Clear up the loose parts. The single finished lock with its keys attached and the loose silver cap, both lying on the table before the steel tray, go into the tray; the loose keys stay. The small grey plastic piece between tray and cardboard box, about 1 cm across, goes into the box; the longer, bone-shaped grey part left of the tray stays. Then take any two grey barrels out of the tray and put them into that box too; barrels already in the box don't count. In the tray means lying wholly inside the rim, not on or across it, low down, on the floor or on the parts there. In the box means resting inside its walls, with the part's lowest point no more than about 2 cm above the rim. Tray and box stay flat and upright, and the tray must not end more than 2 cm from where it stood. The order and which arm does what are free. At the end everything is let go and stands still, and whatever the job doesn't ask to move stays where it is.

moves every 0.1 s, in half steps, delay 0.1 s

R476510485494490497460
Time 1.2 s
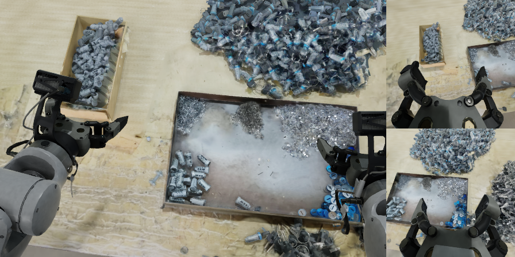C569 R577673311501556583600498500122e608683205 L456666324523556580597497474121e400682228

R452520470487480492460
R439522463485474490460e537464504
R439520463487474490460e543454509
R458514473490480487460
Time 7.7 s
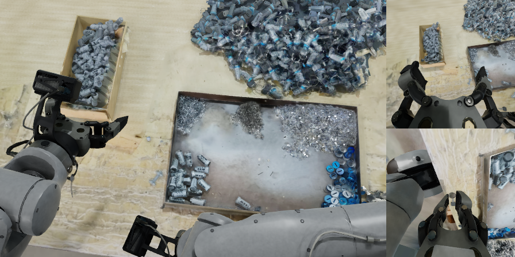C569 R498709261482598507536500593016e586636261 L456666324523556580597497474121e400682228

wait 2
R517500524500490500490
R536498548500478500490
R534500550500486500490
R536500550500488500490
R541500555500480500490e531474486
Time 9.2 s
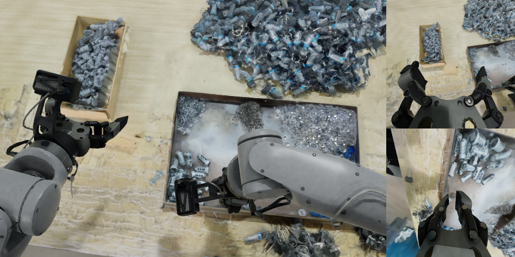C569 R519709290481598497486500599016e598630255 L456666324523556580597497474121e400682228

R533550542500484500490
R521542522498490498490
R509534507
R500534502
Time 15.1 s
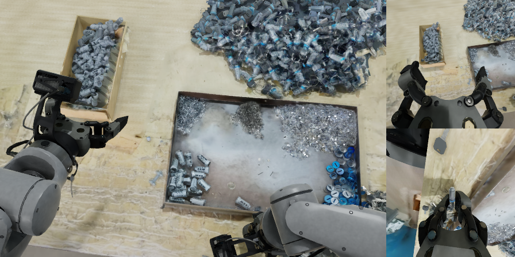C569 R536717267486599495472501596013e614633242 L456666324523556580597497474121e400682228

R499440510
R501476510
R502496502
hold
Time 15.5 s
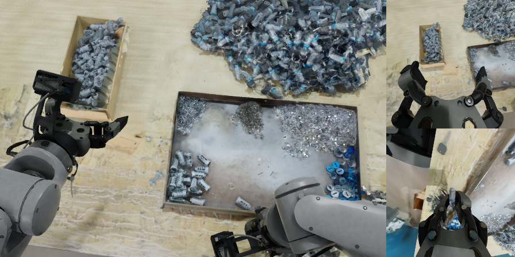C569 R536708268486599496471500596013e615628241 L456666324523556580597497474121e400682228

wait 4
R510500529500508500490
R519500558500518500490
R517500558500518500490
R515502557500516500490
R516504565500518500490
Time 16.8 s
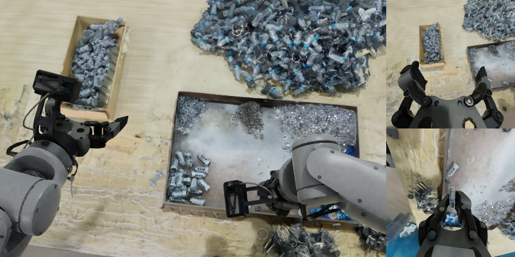C569 R543710289486599499493500600013e613628243 L456666324523556580597497474121e400682228

R510538533498514500490
R506538513498506500490
R498540504
R500530498498502500515
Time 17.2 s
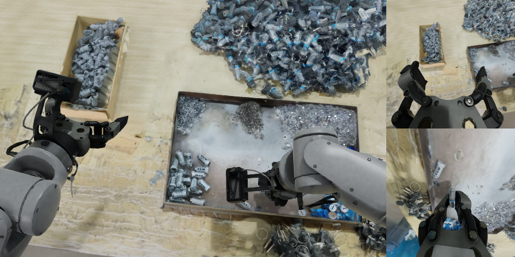C569 R545717294486599501500499600013e611631245 L456666324523556580597497474121e400682228

R498514498498502500515
R496500500500500500512
R498494500
R498458500
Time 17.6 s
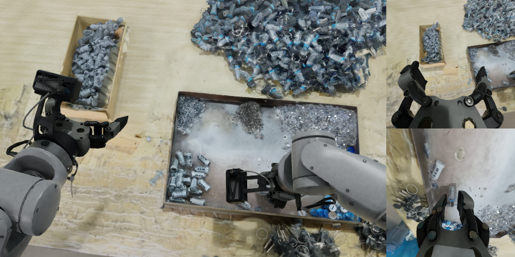C569 R545719294486599500501500600026e611632245 L456666324523556580597497474121e400682228

R498426500
R499444506
R501480506
hold
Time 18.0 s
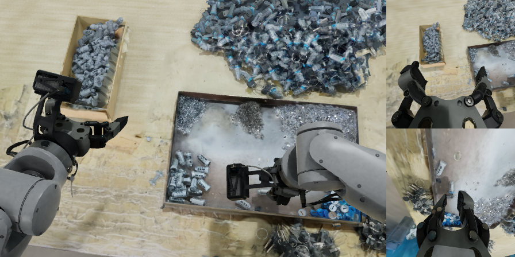C569 R545709294486599500501500600026e612628244 L456666324523556580597497474121e400682229

hold
hold
R504478500 L508516501491512509460
R506452499 L518534502484522518460
R527444505503506506500 L517532506484522518460e464454537
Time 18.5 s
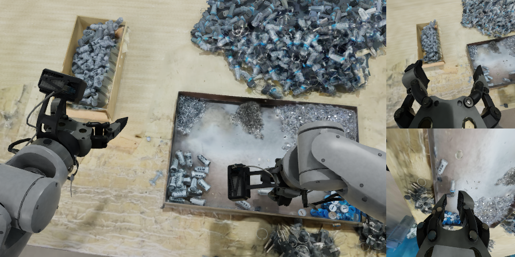C569 R545707293486599499501501600026e613627243 L457669324525560576595500469100e399680230

R547448504503512512500 L515528504486518514460e458446535
R561454503502514514500 L509524505488516516460
R565462504504514514500 L513528505486518516463
R569470504504516514500 L515530504484520516479e486458538
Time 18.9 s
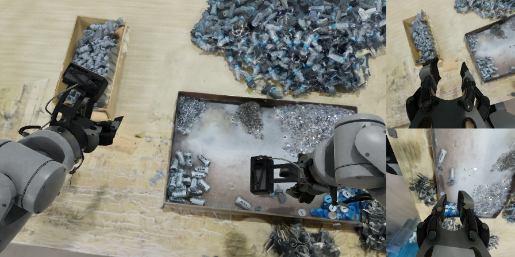C569 R554698293479598501507500600026e619625235 L460675324528570565589506455043e394672237

R561478501501514512500 L513524505488518514491e480452535
R557480501501514512500 L511526507486520518500
R557478503504514514500 L519536504482524520500
R549482504503512510500 L523538505480526521500e512464551
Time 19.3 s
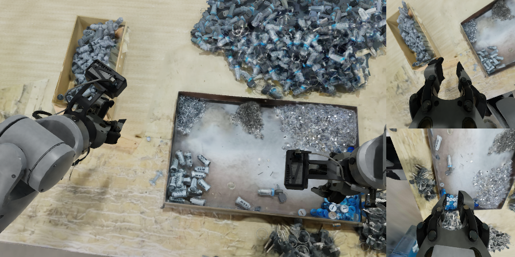C569 R566693293471596504516500599026e626626224 L463681324528581552580511441028e393665244

R537486504501510508500 L525538503480526521500e512458553
R518492502500504504500 L517536508481524522500
R508496503 L521538506480526521500
L521538506480526521500
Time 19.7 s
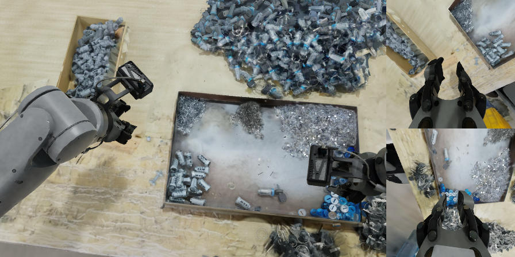C569 R572692293467594506521500598026e628627219 L467690325523591535566511426028e397658255

L519538506481526522500e525438553
L517538506481526522500e533438554
L515536508481526522500
L515538506481526522500
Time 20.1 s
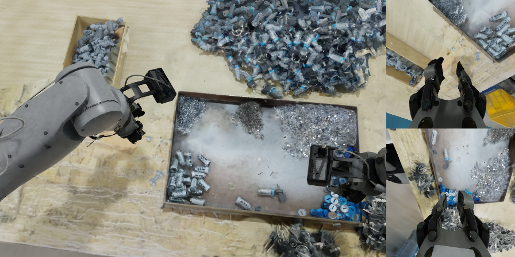C569 R572691293467594507521500598026e628627219 L472699325513598515546507411028e404647266

L515540504481526522500
L511538505484520518500
L507530505490514513500
L504526503493512511500
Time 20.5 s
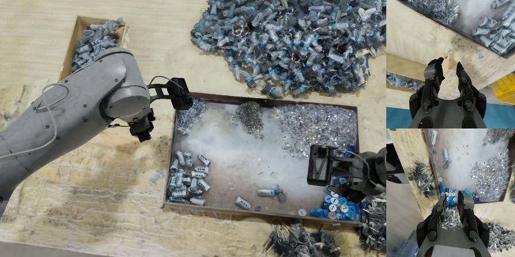C569 R572691293467594507521500598026e628627219 L474706326503600503532502405028e413641272

L502516502495508507500e520474514
L502514500e509472509
L497512504
L498514500
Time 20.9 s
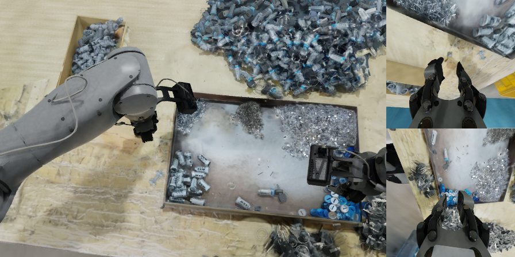C569 R572691293467594507521500598026e628627219 L475709326500600500528500404028e417637275

L502514500
L500516500e505474505
L500516500e505466507
L494506503
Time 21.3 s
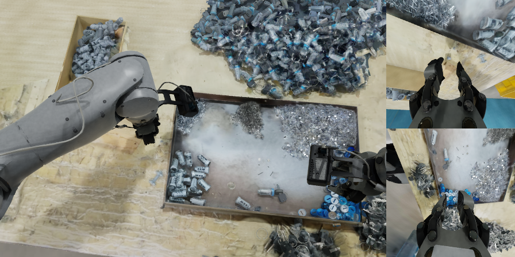C569 R572691293467594507521500598026e628627219 L475712326500600499528499404028e417636275

hold
hold
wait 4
L498514500500500500492
L496528500500500500492
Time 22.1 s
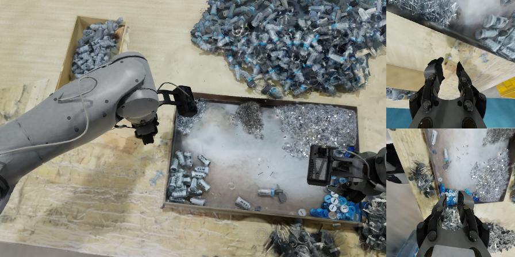C569 R572691293467594507521500598026e628627219 L475713326499600500528500404027e418634276

L494536499500498500495
L496534498e506496503
L498526498e509488505
L494514501
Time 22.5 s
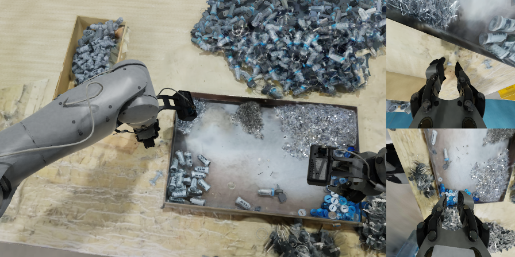C569 R572691293467594507521500598026e628627219 L475719326500600500528500404021e418635276

L496506502500500502479
L498502502500500502479
L498502500500500500490
L498502500500500500493
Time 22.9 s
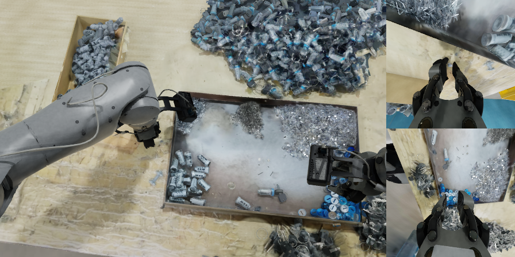C569 R572691293467594507521500598026e628627219 L475720326499600500528500404008e419634276

L498502500500500500493
L498500500500500502493
L498488500
L498476500
L500450500
L500432502
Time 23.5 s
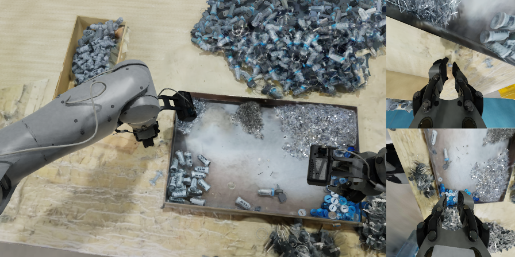C569 R572691293467594507521500598026e628627219 L474717326498600499528500404008e419632276

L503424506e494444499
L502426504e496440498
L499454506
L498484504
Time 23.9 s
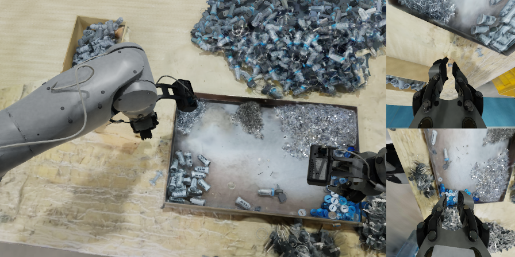C569 R572691293467594507521500598026e628627219 L475703326499600500528500404000e418624276

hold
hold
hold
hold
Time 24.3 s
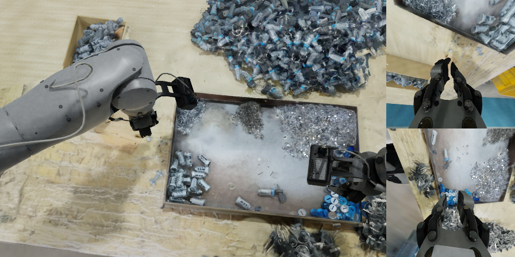C569 R572691293467594507521500598026e628627219 L474703326499600500528500404000e418623276

L500526498500514500520
L500550500500524500520
L498544496498516500516
L500536498
L502534502e510502503
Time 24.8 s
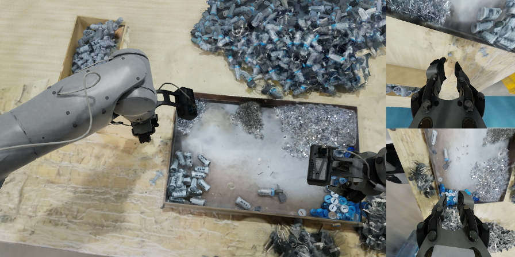C569 R572691293467594507521500598026e628627219 L474710326499600500518500402019e418626276

L500536498e510500503
L498526500
L498520502
L500518500
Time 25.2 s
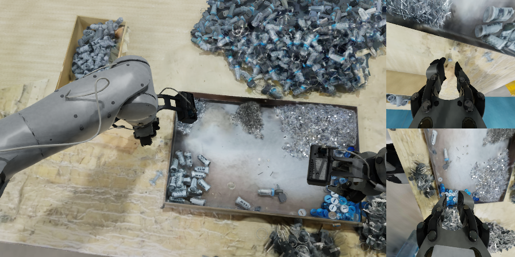C569 R572691293467594507521500598026e628627219 L474716326499600500517500402019e420626277

L500516500
L502514500
L502512500
L500512500
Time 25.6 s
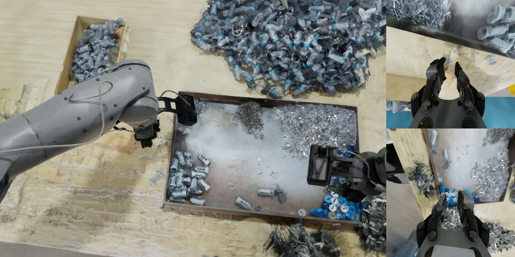C569 R572691293467594507521500598026e628627219 L474719326499600500517500402019e421628277

L500514500
L500510500
L502504500
L500504498
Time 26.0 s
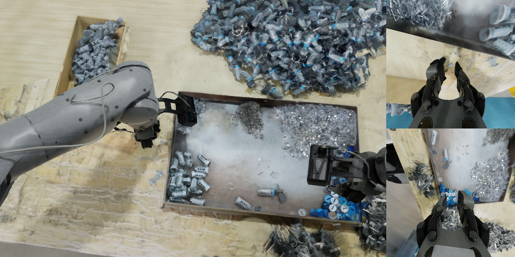C569 R572691293467594507521500598026e628627219 L474720326499600500518500402019e421629277

L500504498
L500504498
L500504498
L500504498
L500504498
L500504498
L500504498
L500504498
L500504498
L500504498
L500504498500500500481
L500504498500500500481
L500504498500500500491
L500502498500500500493
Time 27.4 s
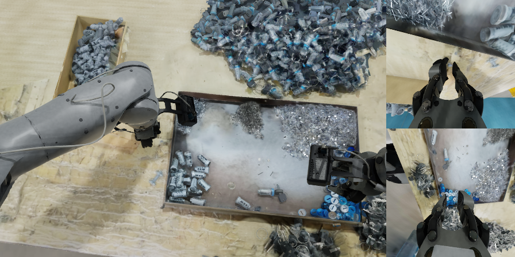C569 R572691293467594507521500598026e628627219 L474720326499600500518500402008e421629277

L502502498500500500493
L502502498498500500493
hold
L500504498
L500502498
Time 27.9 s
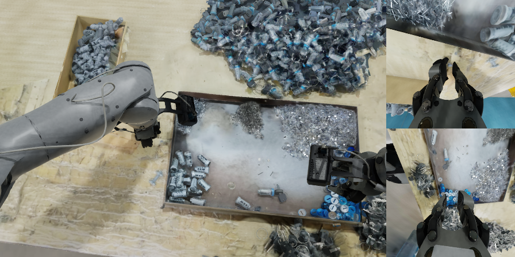C569 R572691293467594507521500598026e628627219 L474720326499600500518500402008e421629277

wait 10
L500496498
L500490498
L500466498
L500440504
L503414508
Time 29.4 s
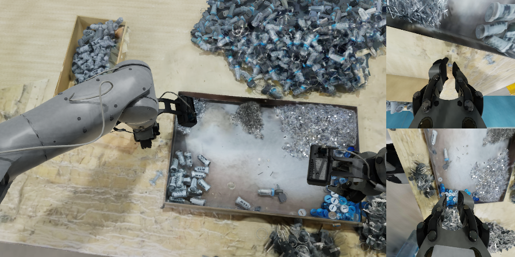C569 R572691293467594507521500598026e628627219 L474717325498600499518499402008e420627277

L503400506
L503434508
L503472508
L500496502
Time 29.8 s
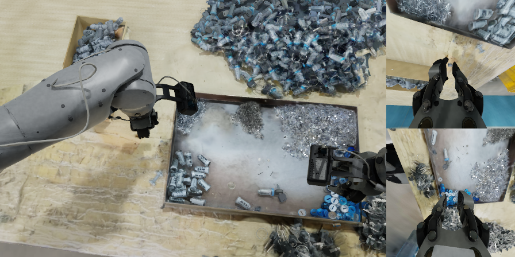C569 R572691293467594507521500598026e628627219 L474704326499600499518500402008e418621276

L500496502
L500496502
L500496502
L500496502
L500496502
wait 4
L481494522506492497493
L459486543511482495493
L464488537509484495493
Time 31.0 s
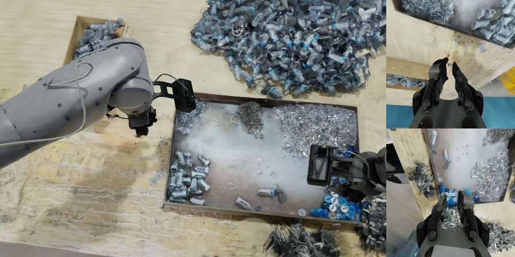C569 R572691293467594507521500598026e628627219 L472702328500600502521502402008e417620276

L466488536507484495493
L461486545511480495493
L450486552513478494493e481488490
L454486550511480495493e483488492
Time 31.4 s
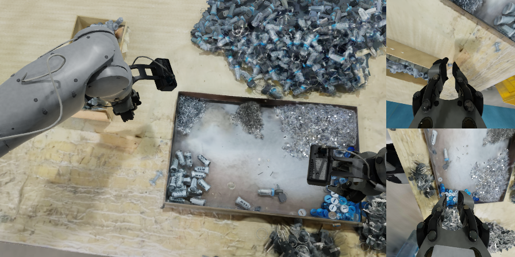C569 R572691293467594507521500598026e628627219 L464700337504599509534508406008e412620274

L450484552511478495493
L450486550511478495493
L450486550511478495493
L452486552511478495493
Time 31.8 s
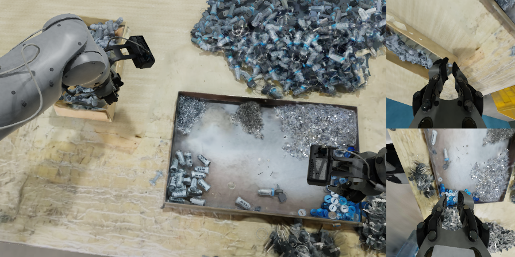C569 R572691293467594507521500598026e628627219 L455697347506598518548513413008e409618272

L454488550511478495493
L453500548509480495493
L455510546508484497493
L466512532506490499493
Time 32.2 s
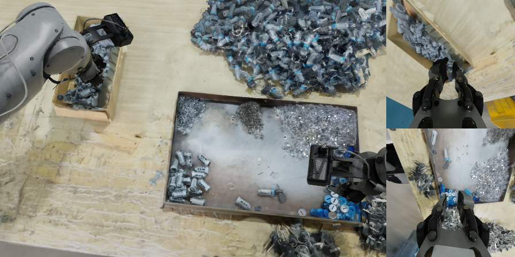C569 R572691293467594507521500598026e628627219 L446695357506596526561517422008e408619272

L486520514
L495530507
L496528502
L500516500e500516500
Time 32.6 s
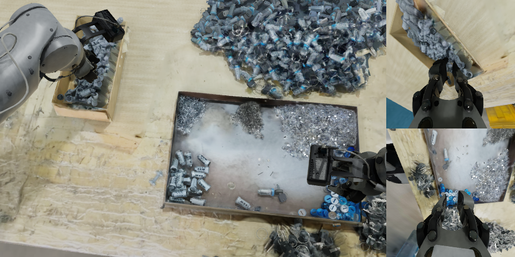C569 R572691293467594507521500598026e628627219 L442698361506596529563519425008e408622272

L500508498500500500514e498512500
L502506498500500498511
L500498500500500500518
L500494500500500500510
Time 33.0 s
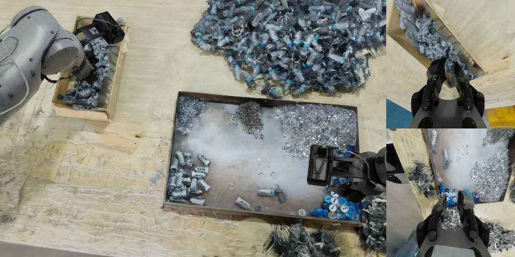C569 R572691293467594507521500598026e628627219 L442699361506596529563519425018e408623272

L502476498500500500507
L502458498
L502466502
L500488502
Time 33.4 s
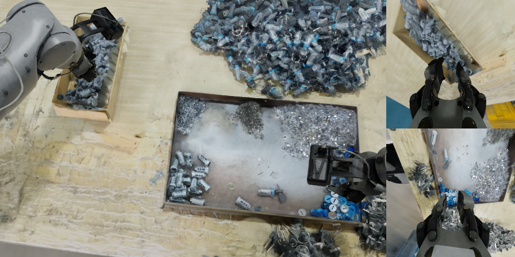C569 R572691293467594507521500598026e628627219 L442693361506596529563519425027e408621272

hold
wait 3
L522506485498506500500
L543508471496514500500
L556508461496528500500
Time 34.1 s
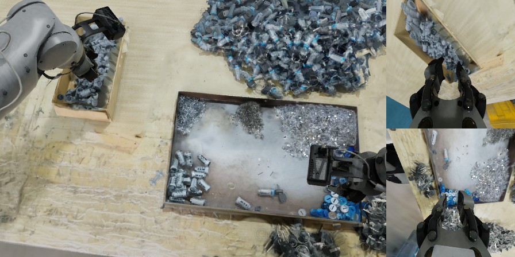C569 R572691293467594507521500598026e628627219 L445694359507596528561518423027e407621271

L557508459496536500500
L556508461496538502500
L556508461494538503500
L560506461494540501500
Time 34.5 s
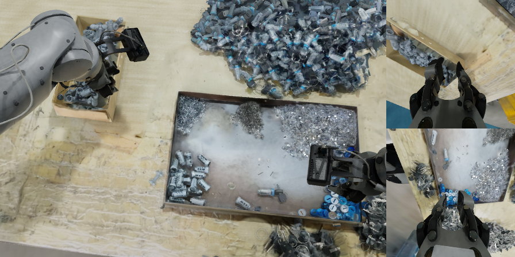C569 R572691293467594507521500598026e628627219 L456697350512597521539515409027e408620272

L560506461496538500500
L558508461496538500500
L559508459494540501500e517512510
L560508461494538503500e521514510
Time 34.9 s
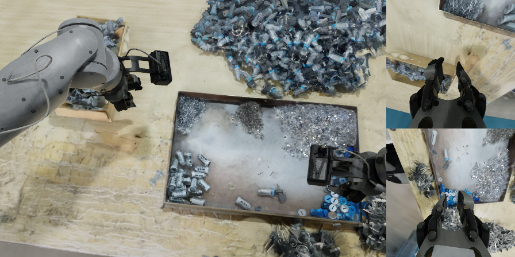C569 R572691293467594507521500598026e628627219 L467698342517598513512511401027e410620273

L562510460496538500500
L561508458496540500500
L559508459494538501500
L562508460494538501500
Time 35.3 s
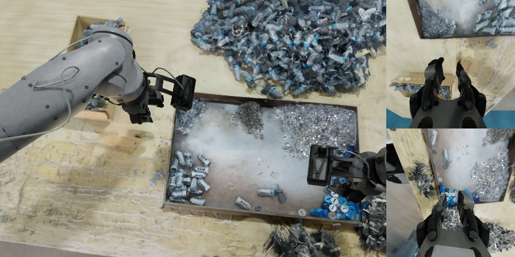C569 R572691293467594507521500598026e628627219 L479700334518598504483507402027e416621275

L560510461494538501500
L560508461496538500500
L546504466499538506500
L539506471499538508500
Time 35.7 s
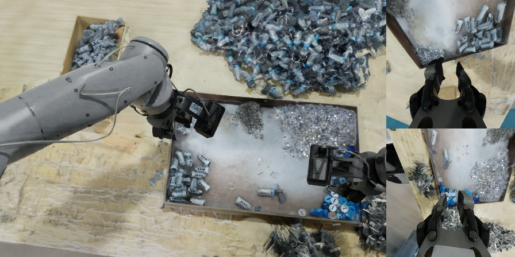C569 R572691293467594507521500598026e628627219 L493702324521598494457503410027e428613277

L535510474499538508500
L518506486501524506500
L517510490502510504500
L523514487500504502500
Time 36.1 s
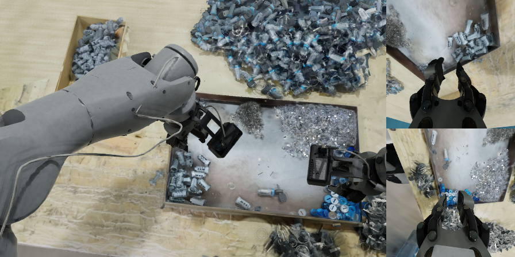C569 R572691293467594507521500598026e628627219 L500704319515598489439500421027e446602275

L528516481498506500500e541494493
L524514485e541490491
L511506495502504502500
L506508497
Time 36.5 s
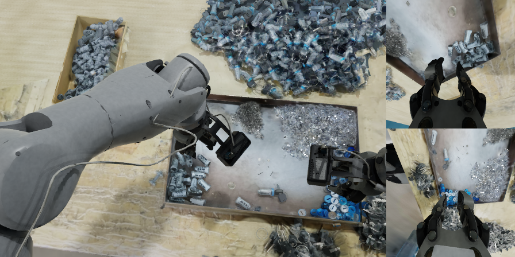C569 R572691293467594507521500598026e628627219 L504707315515598487437500423027e452602275

L504510500
L504514498e526498495
L504514500e529496492
L500512502
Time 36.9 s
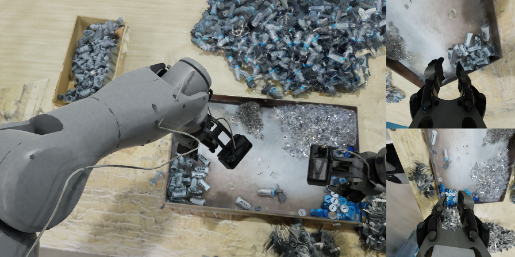C569 R572691293467594507521500598026e628627219 L505709314515598487436500423027e454602274

L500510502
L504508500
L502504500e516498496
Le513496494
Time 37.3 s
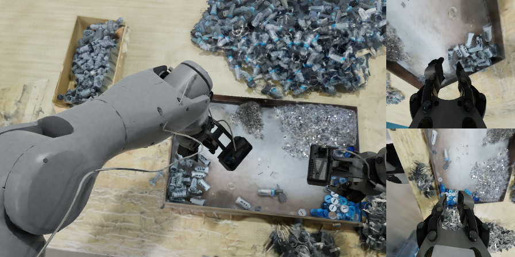C569 R572691293467594507521500598026e628627219 L505711314515598487436500423027e456602274

L500498504
L502498504
hold
hold
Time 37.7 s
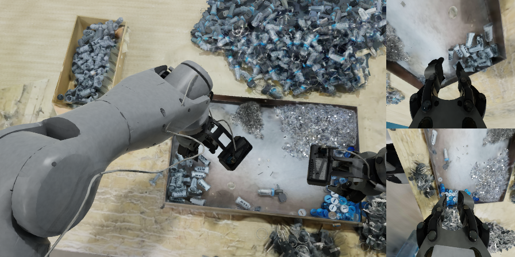C569 R572691293467594507521500598026e628627219 L505711315515598488436500423027e458602273

hold
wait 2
L498514498500504500490
L496528498500506500490
L498538496500504500493
